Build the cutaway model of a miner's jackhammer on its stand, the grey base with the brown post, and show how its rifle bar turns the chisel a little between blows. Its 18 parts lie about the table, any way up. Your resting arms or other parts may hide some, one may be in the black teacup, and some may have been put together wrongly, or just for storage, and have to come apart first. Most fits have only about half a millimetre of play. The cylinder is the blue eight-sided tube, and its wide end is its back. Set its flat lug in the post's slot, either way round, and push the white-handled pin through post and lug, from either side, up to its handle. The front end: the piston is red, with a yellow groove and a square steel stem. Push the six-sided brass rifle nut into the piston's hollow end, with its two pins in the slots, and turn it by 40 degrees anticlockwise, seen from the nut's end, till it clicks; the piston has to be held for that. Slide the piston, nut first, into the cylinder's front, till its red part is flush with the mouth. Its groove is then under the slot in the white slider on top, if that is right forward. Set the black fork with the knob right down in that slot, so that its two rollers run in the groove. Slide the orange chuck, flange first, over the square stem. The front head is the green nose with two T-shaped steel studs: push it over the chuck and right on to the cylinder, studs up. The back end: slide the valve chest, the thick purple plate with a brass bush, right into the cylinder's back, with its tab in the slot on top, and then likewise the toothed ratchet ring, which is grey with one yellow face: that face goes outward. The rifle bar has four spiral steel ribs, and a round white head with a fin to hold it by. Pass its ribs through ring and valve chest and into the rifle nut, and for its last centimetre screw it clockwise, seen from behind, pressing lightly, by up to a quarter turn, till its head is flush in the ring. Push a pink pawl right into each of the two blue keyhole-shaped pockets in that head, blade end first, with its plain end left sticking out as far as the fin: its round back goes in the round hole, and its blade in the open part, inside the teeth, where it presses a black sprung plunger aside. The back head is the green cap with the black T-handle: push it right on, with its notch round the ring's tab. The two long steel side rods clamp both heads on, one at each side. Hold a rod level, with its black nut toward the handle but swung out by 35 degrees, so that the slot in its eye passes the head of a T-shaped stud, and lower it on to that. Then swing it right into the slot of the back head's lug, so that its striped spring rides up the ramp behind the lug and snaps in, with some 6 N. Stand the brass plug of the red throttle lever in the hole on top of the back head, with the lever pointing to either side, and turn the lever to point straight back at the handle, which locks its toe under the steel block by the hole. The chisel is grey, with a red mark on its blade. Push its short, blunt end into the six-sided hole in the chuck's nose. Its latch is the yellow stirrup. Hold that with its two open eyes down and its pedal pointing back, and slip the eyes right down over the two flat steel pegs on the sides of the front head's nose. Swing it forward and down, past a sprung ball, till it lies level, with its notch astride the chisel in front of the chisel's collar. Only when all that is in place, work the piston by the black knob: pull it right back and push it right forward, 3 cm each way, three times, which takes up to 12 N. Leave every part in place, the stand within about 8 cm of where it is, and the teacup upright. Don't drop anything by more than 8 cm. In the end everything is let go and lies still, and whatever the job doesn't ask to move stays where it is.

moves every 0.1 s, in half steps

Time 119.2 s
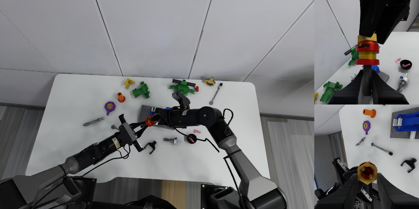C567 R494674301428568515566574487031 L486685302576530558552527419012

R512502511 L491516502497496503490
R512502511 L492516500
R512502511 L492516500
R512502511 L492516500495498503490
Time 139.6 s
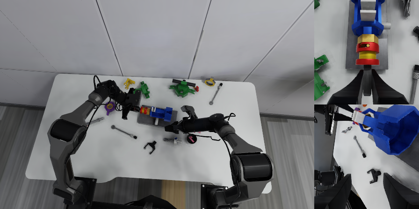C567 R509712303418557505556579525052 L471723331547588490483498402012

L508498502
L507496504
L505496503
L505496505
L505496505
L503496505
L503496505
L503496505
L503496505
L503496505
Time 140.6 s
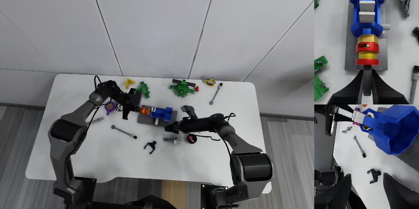C567 R509712303418557504556579525052 L471723331547588490482498402012

L503496505
L503498505
L501498504
hold
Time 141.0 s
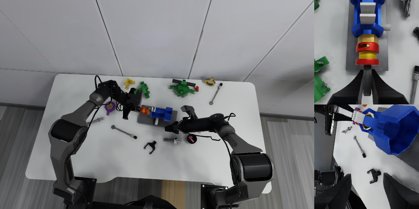C567 R509712303418557504556579525052 L472723331547588491482499402012

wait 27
L502500500
L502500498
hold
L502498498
hold
hold
hold
L503498497
hold
hold
hold
hold
hold
hold
hold
hold
hold
hold
hold
hold
hold
hold
hold
hold
L500500500500500498490
L500500500
L500498498
hold
hold
hold
hold
hold
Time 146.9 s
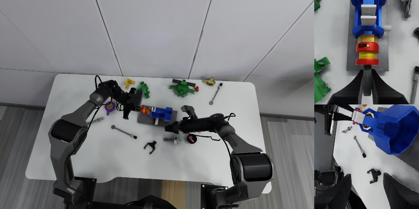C567 R509712303418557504556579525052 L472723331546588491482499402012

hold
hold
hold
hold
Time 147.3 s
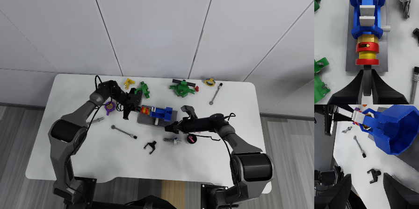C567 R509712303418557504556579525052 L472723331547588491482499402012

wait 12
L500500500500498498490
hold
hold
hold
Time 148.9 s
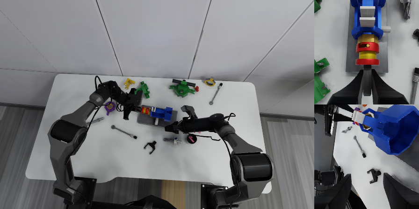C567 R509712303418557504556579525052 L473723331548587491483500401012

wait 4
L504500501
L506500501498500498490
L510498500
L512500501
L515500499
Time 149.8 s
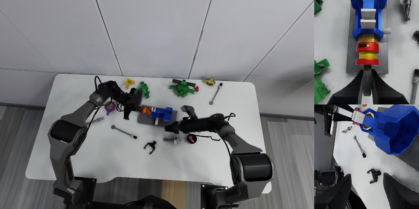C567 R509712303418557504556579525052 L473722331549587491483500401012

L519500498
L521500499
L525500499
L525502499
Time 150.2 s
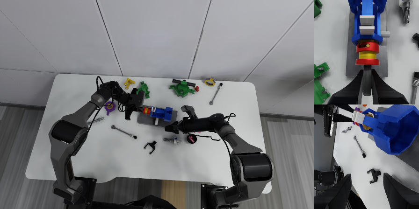C567 R509712303418557504556579525052 L475722330549587491483500402012

L522502501
L523504499
L525506499
L527504498
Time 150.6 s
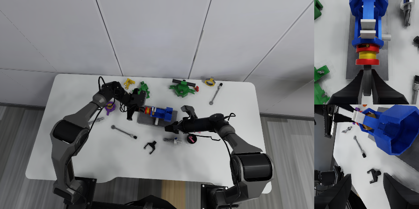C567 R509712303418557504556579525052 L477722330549587492483500401012

L529502498
L527502498
L525502497
L525502497
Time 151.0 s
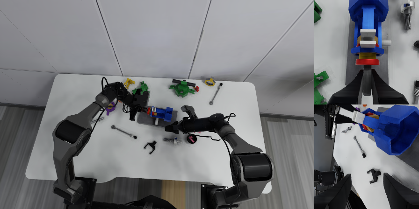C567 R509712303418557504556579525052 L480722329549587491483500401012

L525502497
L525502499
L518502500
L512500501
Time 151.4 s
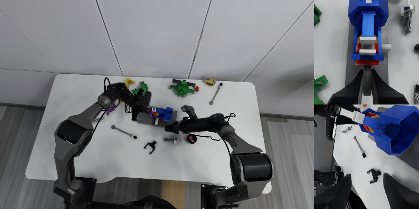C567 R509712303418557504556579525052 L483722329549587491483500401012

L510502502
L510502502
L510500502
L510500500
L508502500
L510502500
L508502502
L508502500
L510502500
L508502500
L508500502
L508502502
L510502500
L508502500
L508500500
L508502502
L508502500
L508502500
L508502500
L510502500
L508502500
L508500502
L508502502
L506502501
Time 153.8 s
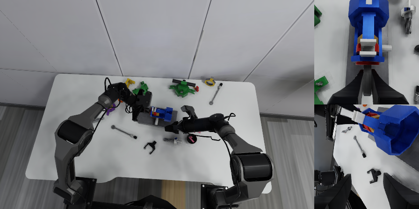C567 R509712303418557504556579525052 L483722329549587491483500401012

L506502501
L504500501
L504500501
L506502501
L508500500
L508500500
L508500500
L508500502
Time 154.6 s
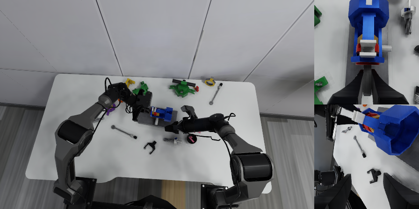C567 R509712303418557504556579525052 L484722329549587491483500401012

L508502502
L506500501
L504500501
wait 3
L502502500500500500523
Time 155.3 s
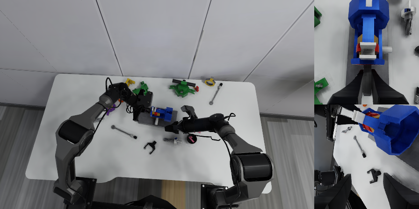C567 R509712303418557504556579525052 L484722329549587491483500401012

L500500500500500500523
L498502500500500500517
L495506497
L495508497
